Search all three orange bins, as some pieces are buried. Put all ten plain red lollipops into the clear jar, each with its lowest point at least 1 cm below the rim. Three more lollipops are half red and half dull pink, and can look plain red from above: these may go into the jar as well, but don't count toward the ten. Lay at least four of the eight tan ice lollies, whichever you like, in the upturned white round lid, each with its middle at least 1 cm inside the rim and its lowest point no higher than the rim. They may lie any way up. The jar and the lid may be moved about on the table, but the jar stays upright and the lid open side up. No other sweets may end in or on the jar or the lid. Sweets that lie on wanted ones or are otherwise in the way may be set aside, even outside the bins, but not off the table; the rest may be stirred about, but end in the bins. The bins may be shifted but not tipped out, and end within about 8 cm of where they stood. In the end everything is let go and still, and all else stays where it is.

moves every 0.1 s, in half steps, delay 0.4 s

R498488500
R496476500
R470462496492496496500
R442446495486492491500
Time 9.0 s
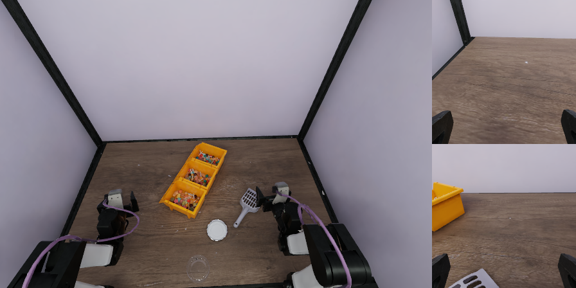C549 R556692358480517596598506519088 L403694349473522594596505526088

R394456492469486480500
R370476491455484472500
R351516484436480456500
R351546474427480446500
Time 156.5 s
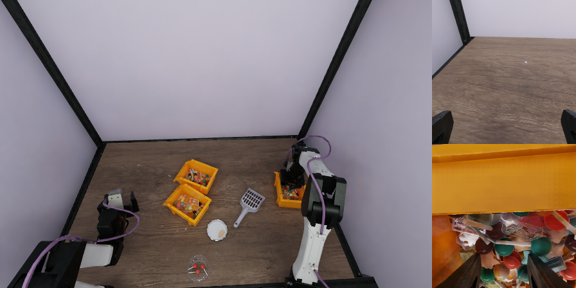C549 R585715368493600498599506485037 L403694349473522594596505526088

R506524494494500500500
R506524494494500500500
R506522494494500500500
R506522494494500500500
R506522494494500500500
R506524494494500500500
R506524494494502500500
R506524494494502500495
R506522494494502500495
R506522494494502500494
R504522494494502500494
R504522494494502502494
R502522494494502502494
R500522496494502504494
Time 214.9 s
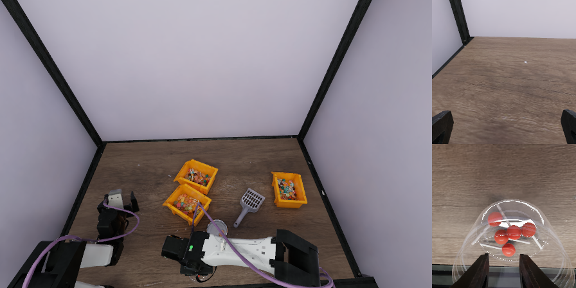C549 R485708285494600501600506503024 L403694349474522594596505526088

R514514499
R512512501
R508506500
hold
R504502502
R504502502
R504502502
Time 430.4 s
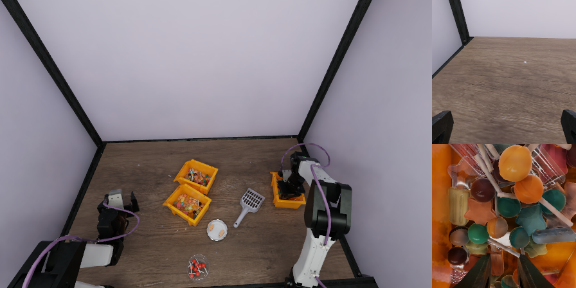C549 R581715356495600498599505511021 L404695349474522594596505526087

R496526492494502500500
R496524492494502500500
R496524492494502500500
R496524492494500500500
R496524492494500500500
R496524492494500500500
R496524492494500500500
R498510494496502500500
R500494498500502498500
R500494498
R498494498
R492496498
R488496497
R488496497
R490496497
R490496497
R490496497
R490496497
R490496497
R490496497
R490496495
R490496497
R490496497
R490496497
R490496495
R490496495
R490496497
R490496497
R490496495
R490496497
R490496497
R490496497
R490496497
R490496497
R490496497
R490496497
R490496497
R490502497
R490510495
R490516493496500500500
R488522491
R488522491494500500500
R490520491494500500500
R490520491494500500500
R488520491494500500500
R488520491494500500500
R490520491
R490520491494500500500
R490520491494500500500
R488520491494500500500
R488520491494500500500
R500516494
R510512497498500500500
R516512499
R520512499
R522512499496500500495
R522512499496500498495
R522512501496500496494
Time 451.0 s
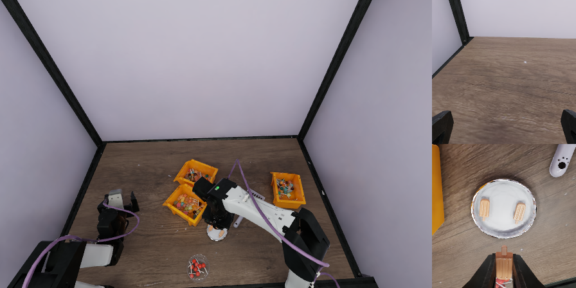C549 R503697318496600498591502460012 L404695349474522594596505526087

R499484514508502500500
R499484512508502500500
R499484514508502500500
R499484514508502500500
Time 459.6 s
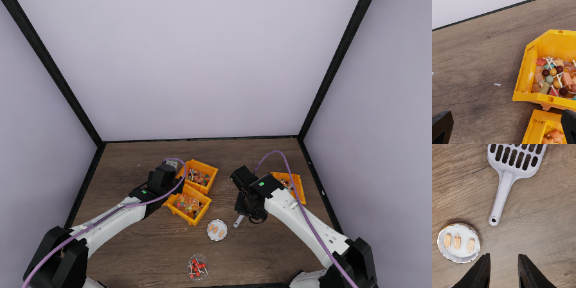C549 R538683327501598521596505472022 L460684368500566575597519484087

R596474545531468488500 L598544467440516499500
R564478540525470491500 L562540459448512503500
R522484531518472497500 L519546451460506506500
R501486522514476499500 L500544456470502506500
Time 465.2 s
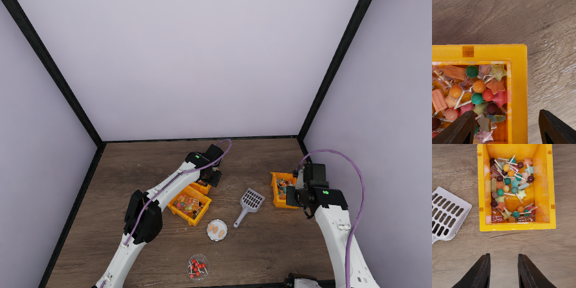C549 R575677338506588547599499489022 L497704374514593534591501459046

L498506492496500502486
L498506494496500502486
L496506496498498502488
L494506496498498502490
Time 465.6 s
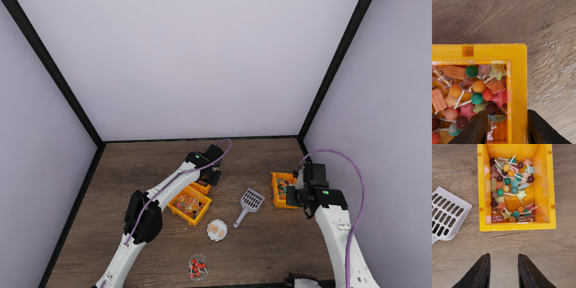C549 R575677338506588547599499489022 L497704373514593534591501459028

L494504496498498504493
L494506496498498504495
L494504496498498504495
L494504498
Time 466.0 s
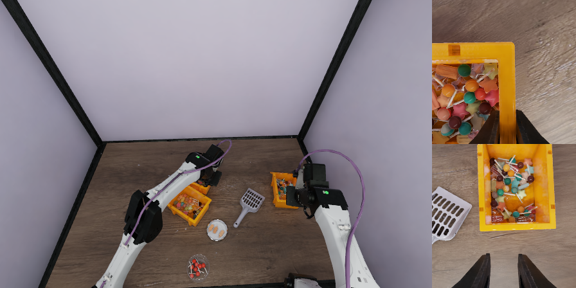C549 R575677338506588547599499489022 L498704373516593533591500458011

L494506498
L494506498
L494506496
L494504498
L494506496
L494506496
L494504496
L494506496
L494506496
L494506496
L494506496
L494506496
L494506496
L494504498
L496504498
L496504498
L496504498
L498506498
L498504498
L498506498
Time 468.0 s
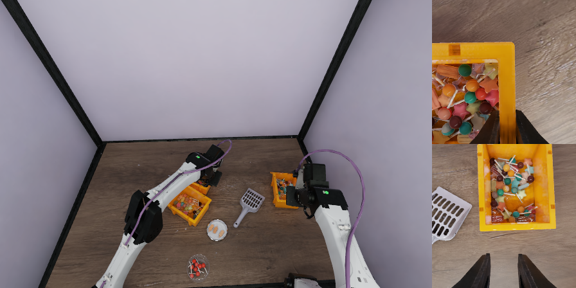C549 R575677338506588547599499489022 L498704372514593533591501459010

L498506498
L498506498
L498506498
L498504498
L496502500
L496500500
L488496505
L479492511
L461490524
L444488535500498498490
L419488550500496498490
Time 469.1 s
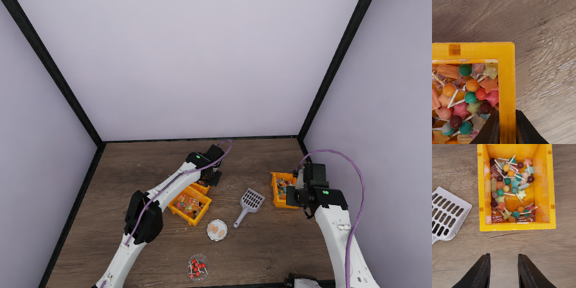C549 R575677338506588547599499489022 L498704372514593533591501459010

L405488559
L399490561500498498490
L403488559
L411488551
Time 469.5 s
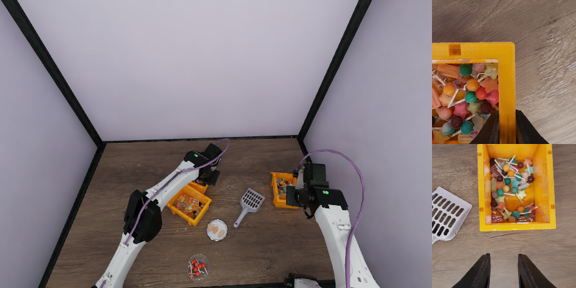C549 R575677338506588547599499489022 L492704375512594533592501461010

L421488546502508498490
L432490534504512498490
L441492525504514498490
L452492507504520498490
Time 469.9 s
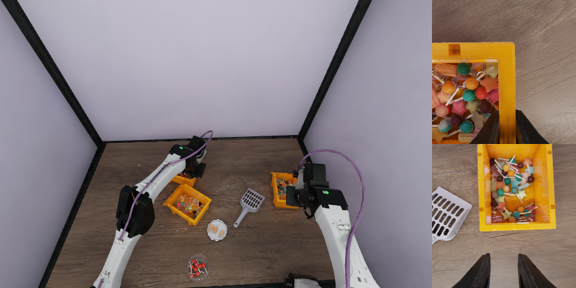C549 R575677338506588547599499489022 L476704384511594532594501466010

L458490492504522496490
L459488476502524496490
L460486470502526496490
L460486466502524496490
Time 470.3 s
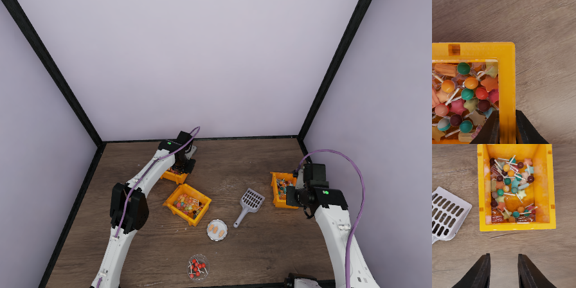C549 R575677338506588547599499489022 L467704388511594532593501464010

L462486462502524496490
L462486462502524494490
L462486462502526494490
L460486458502528494490
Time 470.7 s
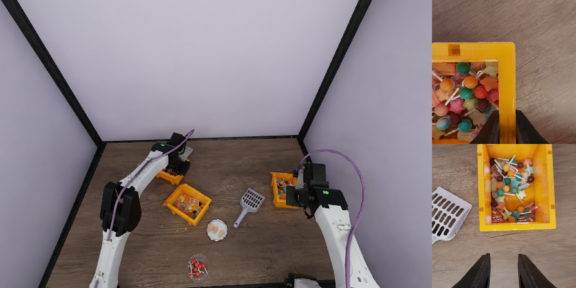C549 R575677338506588547599499489022 L463704385514594532590502456010

L456486454500530494490
L451486445500534494490
L447486441502536494490
L440486433500538494490
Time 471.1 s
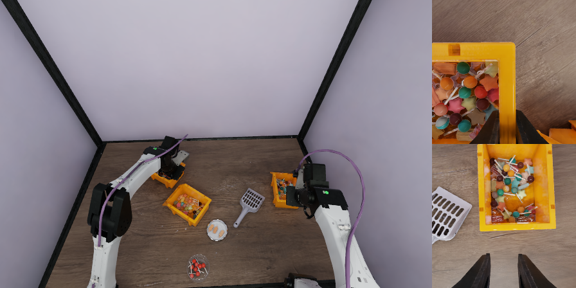C549 R575677338506588547599499489022 L456704378517594530585502447010

L436486426500542494490
L434486424500544492490
L434486418500548494490
L432486416500550494490
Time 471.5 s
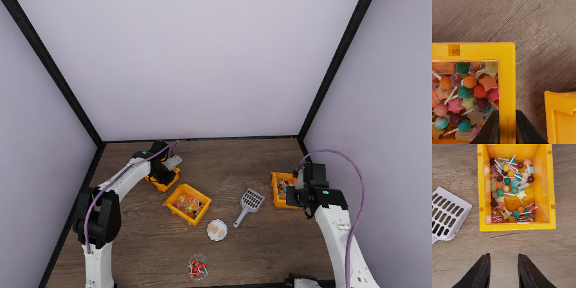C549 R575677338506588547599499489022 L448704371521594527576502435010

L433486412500552494490
L431488410500554492490
L429488408500554492490
L429488408500556492490
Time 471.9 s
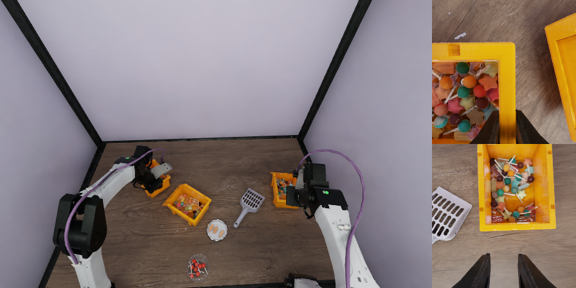C549 R575677338506588547599499489022 L437704362526594522564501423010

L431488408500556492490
L435490408500556492490
L439492409500556492490
L450494417500550492490
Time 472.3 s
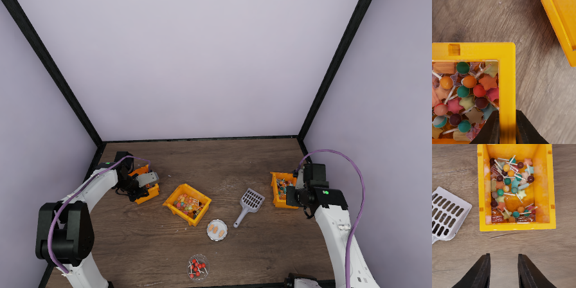C549 R575677338506588547599499489022 L424704351530594516547500412010

L460496424498544492490
L477496437498536492490
L489498445496528492490
L502498456496518492490
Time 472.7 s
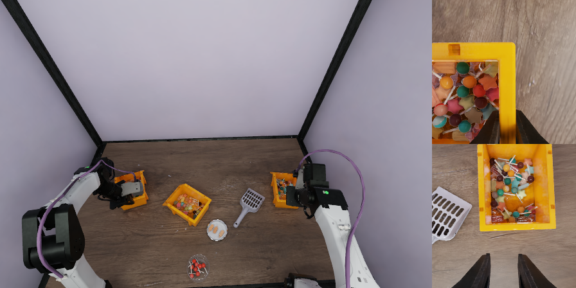C549 R575677338506588547599499489022 L412704342533594510527500404010

L508498462496512492490
L512496467494508492490
L514496467494508492490
L516496469494506492534
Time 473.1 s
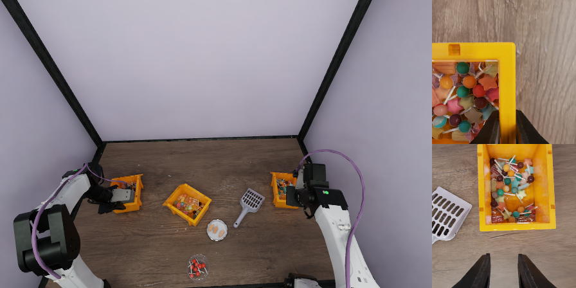C549 R575677338506588547599499489022 L407704338534594507515501401010

L516496469494506492534
L514496471494506492530
L511492481500506492500
L509492484502506492500
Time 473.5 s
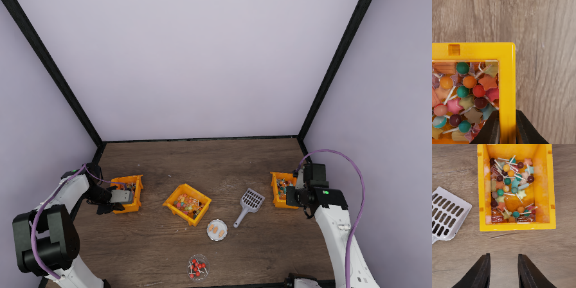C549 R575677338506588547599499489022 L406704338534594506514501401014

L509492486502506494500
L509492486502506494500
L509492488502504494500
L509492488502504494500
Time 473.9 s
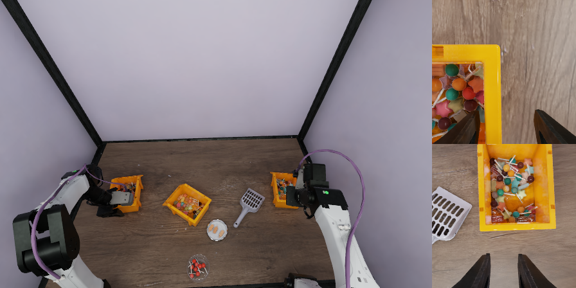C549 R575677338506588547599499489022 L407705335535594503514498401044

L509492488502504494500
L509492488502506494500
L509492488502504494500
L509492488502504494500
L509492490504504494500
L506490492504504494500
L506490494504504494500
L506488496504504494500
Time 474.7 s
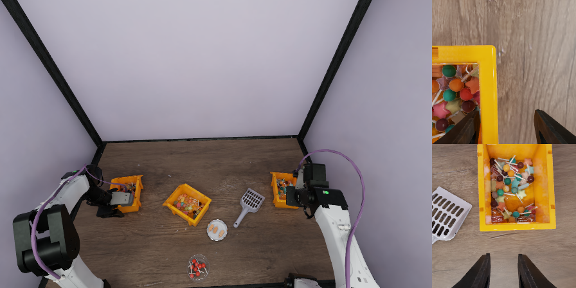C549 R575677338506588547599499489022 L407705335535593502513497401044

L506488496504504494500
L506488496504504494500
L506488496506502494500
L506488498506502494500
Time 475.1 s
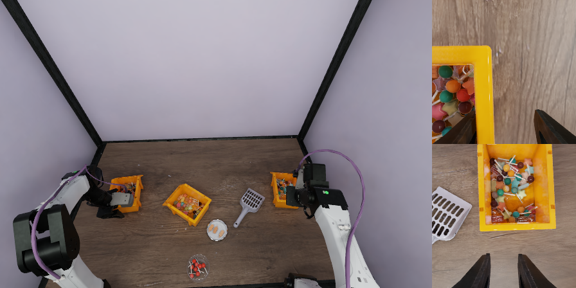C549 R575677338506588547599499489022 L408705334536593501513497401044

L506488498506502494500
L504488498506502494500
L504488498506502494500
L504488498506502494500
L504488498506502496500
L504488498506502496500
L504490498504502496500
L504490498504502496500
L504490498504502496500
L504490498504502496500
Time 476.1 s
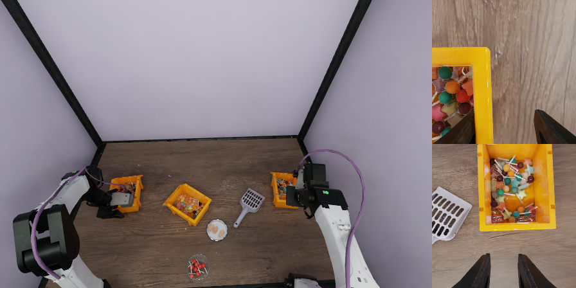C549 R575677338506588547599499489022 L408705334537593502513497401044

L504490498
L502480500
L498470502
L491448510
L485424519
L480408527
L483410523
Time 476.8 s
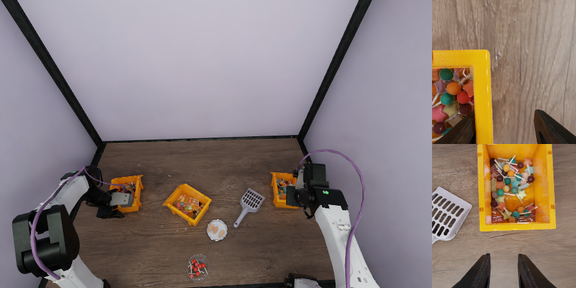C549 R575677338506588547599499489022 L408704334538593502512497401044

L489436511496494500500
L496462504490488499500
L498488502488466501493
L498498508488444505493
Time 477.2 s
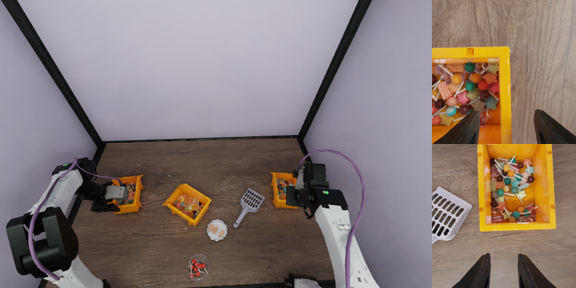C549 R575677338506588547599499489022 L405691338537593507513503401044

L495502518491420510486
L495500522495404514489
L494496530499394514492
L492492538505390514500
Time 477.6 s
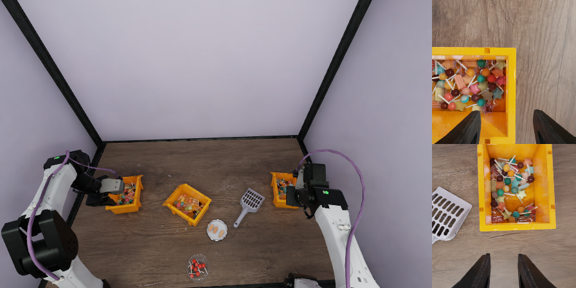C549 R575677338506588547599499489022 L405686339536593507522499402037

L486496543509386513500
L484498543512384509500
L481496547516382505500
L481492549520382503500
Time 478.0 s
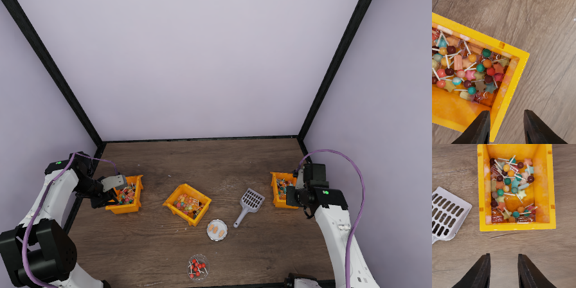C549 R575677338506588547599499489022 L406686338529595515556496417027

L479490549524386499500
L479488547526392499500
L480486545526410499500
L480486541524428501500
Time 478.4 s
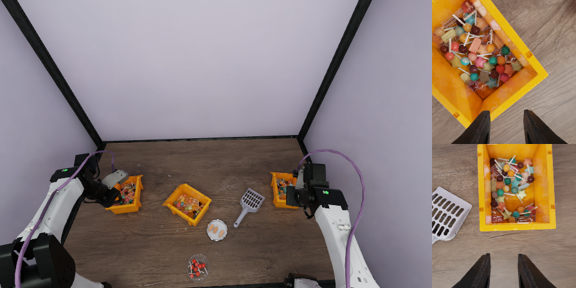C549 R575677338506588547599499489022 L406687340513595527591499460027

L482486537520452503500
L482488531516468505500
L486486527514482507500
L489488525514488507500
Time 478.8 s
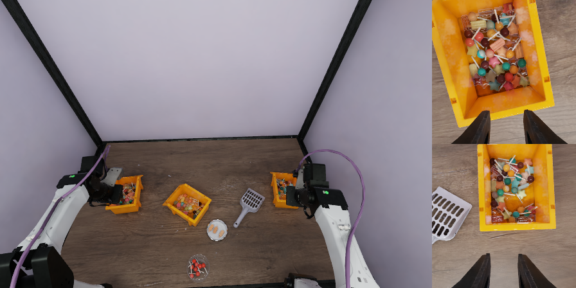C549 R575677338506588547599499489022 L406687343502593535600498500027

L491488526514492509500
L491488526512494509500
L491488524512494509500
L493488524512494509500
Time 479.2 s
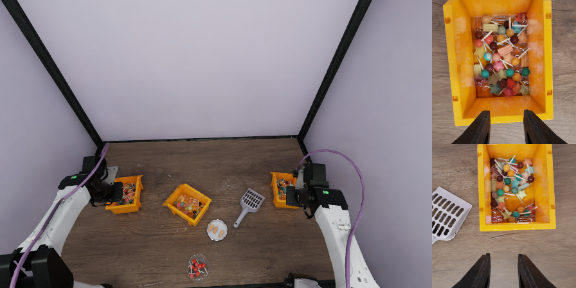C549 R575677338506588547599499489022 L405687344499593537599497510027

L493488524512494509500
L493488524512494509500
L491488524512496509500
L491488524512496509500
L491488524512496509500
